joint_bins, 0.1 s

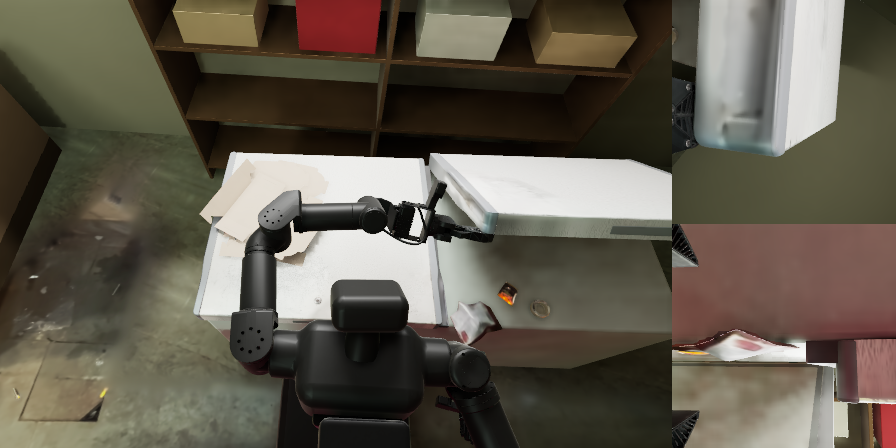R joints 67 -23 -8 -99 60 -1 -52, 134 -412 12, 99 -10 -14, 14 -1 99, 108. L joints -92 7 -91 -91 129 13 -4, 359 -347 404, -7 -99 -13, -74 -4 67, 0. Camera -159 48 1347, 49 3 -87, 7 -100 1

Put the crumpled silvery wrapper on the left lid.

118 124 132 127 125 134 135 255 128 128 128 128 128 128 128 0
